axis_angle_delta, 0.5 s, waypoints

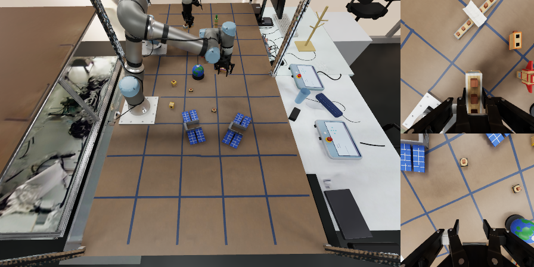R 586 -203 177, 0 0 -100, -91 41 0, 55. L 336 375 191, 0 1 -100, 65 -76 0, 32. Camera 434 -1131 991, -1 49 -87, 100 -1 -1

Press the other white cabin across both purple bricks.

right position: 0.0 0.0 0.0; rotation: -0.05 0.99 0.15 0.1; gripper: 5.6
left position: 18.9 -9.6 -0.1; rotation: 0.00 0.00 1.00 13.3; gripper: 0.0
